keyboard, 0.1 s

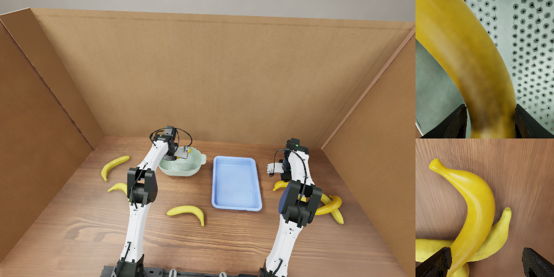R 428 790 482, 21 97 9, 10 -11 99, 58. L -192 819 635, 1 93 37, -8 37 -93, 38. Camera 901, 1 72 69, 100 -2 0

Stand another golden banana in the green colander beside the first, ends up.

R> f1 L> x38
